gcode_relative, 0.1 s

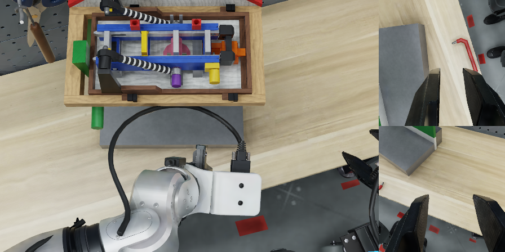R 206 -197 139, 73 32 -60, 40 -92 0, 45. L 220 13 101, 17 -34 -92, -91 30 -28, 22. Camera 116 59 791, 26 -6 -96, -24 -97 0

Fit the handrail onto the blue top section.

T1 G91 G1 X-0.4 Y-0.6 Z0.2 A0.0 B0.0 C0.0 S45.0
T2 G91 G1 X-0.9 Y-0.6 Z-8.0 A0.4 B2.0 C2.8 S22.6
